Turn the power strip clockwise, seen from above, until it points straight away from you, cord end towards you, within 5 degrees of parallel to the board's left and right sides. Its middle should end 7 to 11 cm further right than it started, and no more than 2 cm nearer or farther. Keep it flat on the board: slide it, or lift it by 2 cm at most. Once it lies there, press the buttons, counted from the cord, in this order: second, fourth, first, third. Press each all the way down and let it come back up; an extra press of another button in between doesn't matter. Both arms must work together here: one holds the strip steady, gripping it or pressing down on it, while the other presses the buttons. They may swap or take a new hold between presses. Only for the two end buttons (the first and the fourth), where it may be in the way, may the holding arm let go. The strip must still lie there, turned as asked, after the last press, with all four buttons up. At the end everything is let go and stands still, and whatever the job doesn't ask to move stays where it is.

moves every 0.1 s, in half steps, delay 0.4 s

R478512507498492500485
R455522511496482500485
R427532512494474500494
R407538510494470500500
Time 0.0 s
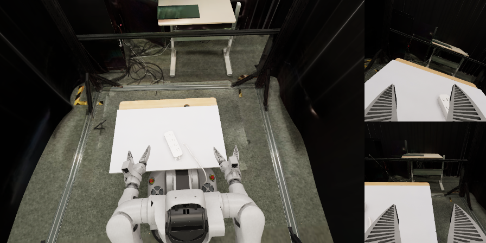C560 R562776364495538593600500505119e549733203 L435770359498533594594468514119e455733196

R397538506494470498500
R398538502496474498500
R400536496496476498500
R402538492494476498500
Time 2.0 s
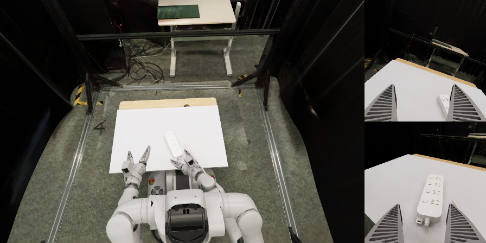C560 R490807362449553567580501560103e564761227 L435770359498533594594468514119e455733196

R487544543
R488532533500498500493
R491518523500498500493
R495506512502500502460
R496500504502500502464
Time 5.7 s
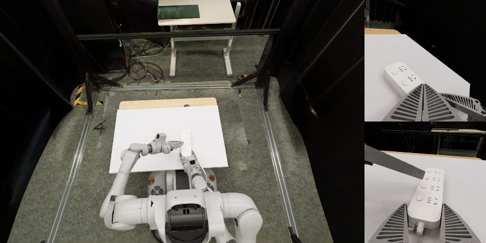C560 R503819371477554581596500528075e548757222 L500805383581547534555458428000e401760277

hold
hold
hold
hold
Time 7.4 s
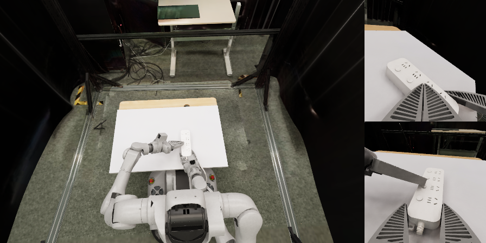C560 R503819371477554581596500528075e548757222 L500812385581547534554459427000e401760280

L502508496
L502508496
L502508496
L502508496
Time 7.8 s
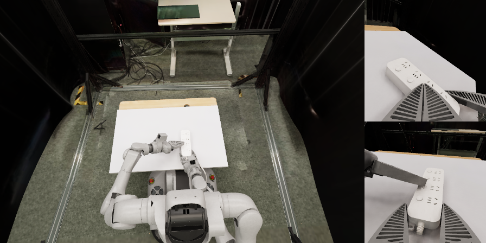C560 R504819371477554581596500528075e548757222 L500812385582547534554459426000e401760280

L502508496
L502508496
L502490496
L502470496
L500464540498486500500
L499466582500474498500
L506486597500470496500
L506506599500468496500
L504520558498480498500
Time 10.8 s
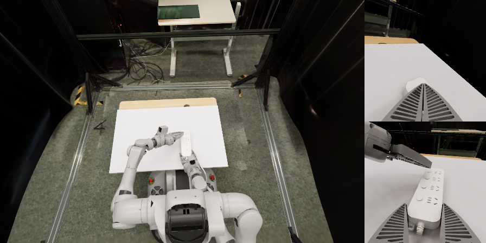C560 R504819371477554581596500528075e548757222 L500807400575547547566459437000e409764283

L502522438500520502500
L497526482
L500520498
L500516498
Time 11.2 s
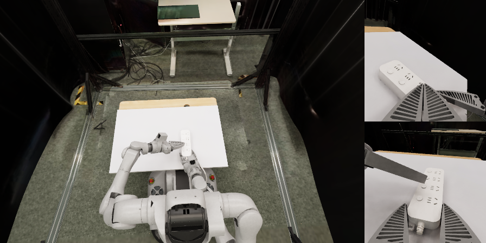C560 R504819371477554581596500528075e548757222 L501807379584547527548458423000e400759280

L502512498
L502514498
L502510498
L502508498
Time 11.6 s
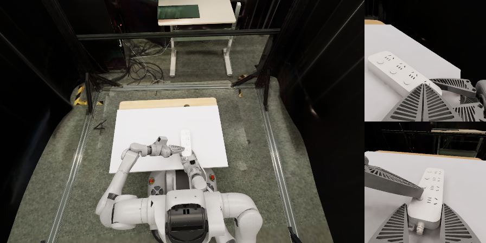C560 R504819371477554581596500528075e548757222 L501811374585548523544459420000e397757279

L502508496
L502508496
L502508496
L502508496
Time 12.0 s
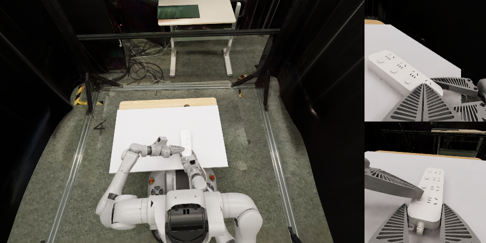C560 R504819371477554581596500528075e548757222 L501812374585547523544459420000e397757279

L502508496
L502508496
L502490496
L502470496
L500464540498486500500
L497470582498472498500
L502488598500466498500
L506506599500468498500
L505518556498482498500
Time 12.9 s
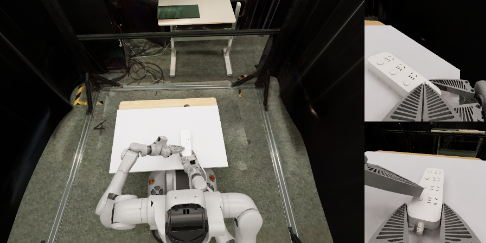C560 R504819371477554581596500527075e548757222 L500810376584548524546459421000e398758279

L505518516500494498500
L504516502
L504516498
L502514500
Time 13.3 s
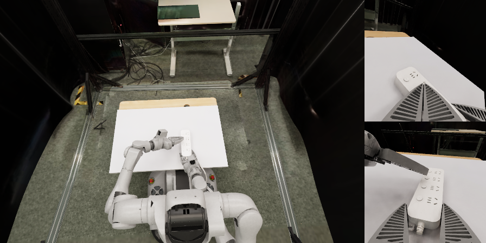C560 R504819371477554581596500528075e548757222 L500809394578548541561459432000e405762281

L502514500
L502510498
L502508498
L502508496
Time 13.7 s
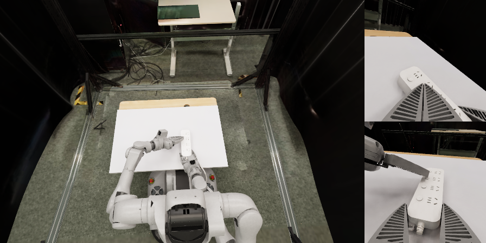C560 R504819371477554581596500528075e548757222 L500812395577547543562459433000e407763281

L502508496
L502508496
L502508496
L502508496
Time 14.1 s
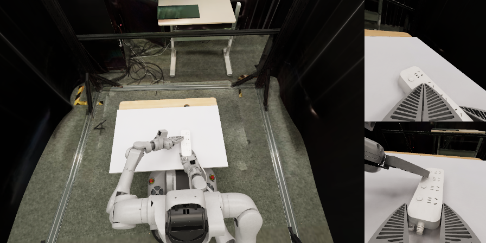C560 R504819371477554581596500527075e548757222 L500812396577546543562459433000e407763281

L502508496
L502490496
L502472496
R500502498500500500540 L490452497
R500502498500500500540 L480440497
R500498500500500500533 L464436496498500500524
R500492502502500500511 L454436493498502500524
R500466500 L446442493500502500540
R500442496 L440448492500502500540
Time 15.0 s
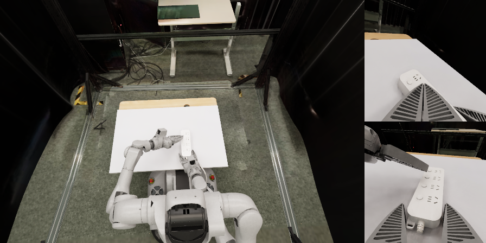C560 R504819371477554581596500528098e548756222 L498806395577547543562459433000e405763281

R499430482 L444460491500502500540
R502428470 L446468493500500500540
R504442470 L462478492498500500540
R503460476 L475490490498502500539e472474496
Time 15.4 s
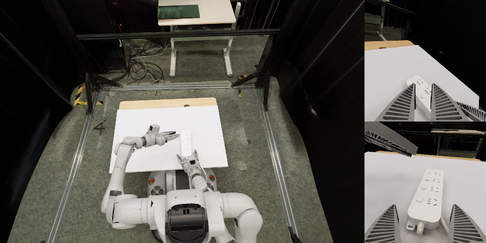C560 R504815371477554581596500527118e548756221 L487794395577547543562459434042e400759281

R503480486 L490494493498502500524e480480497
R502492494 L492502502500498502509
hold
L504500496
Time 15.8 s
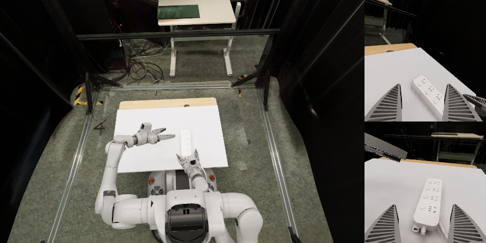C560 R504803366477554581596500528118e549752217 L478788394577547543562459433103e395755279

L504498496
L504498496
L502500498
L502500498
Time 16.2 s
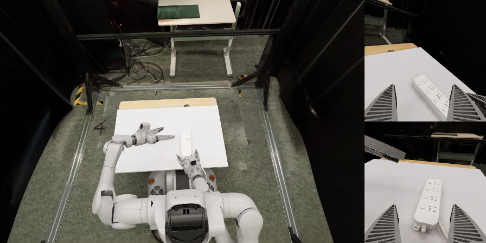C560 R504801365477554581596500528118e550751216 L476788394577548543563459434118e393753279

hold
hold
hold
hold
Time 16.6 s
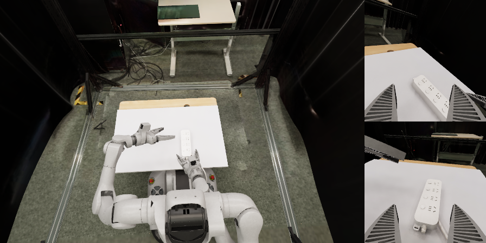C560 R504801365477554581596500528118e550751216 L476788394577547543562459434118e393753279

hold
hold
hold
hold
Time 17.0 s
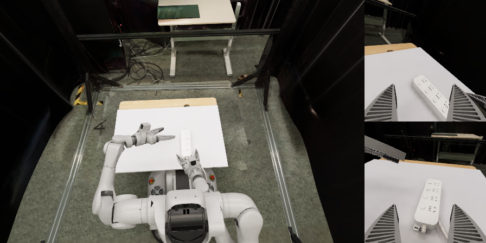C560 R504801365477554581596500528118e550751216 L476788394577547543562459434118e393753279

hold
hold
hold
hold
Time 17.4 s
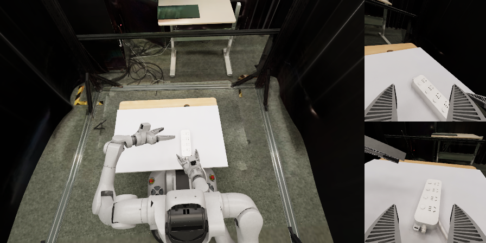C560 R504801365477554581596500528118e550751216 L476787394577547543562459434118e393753279

done
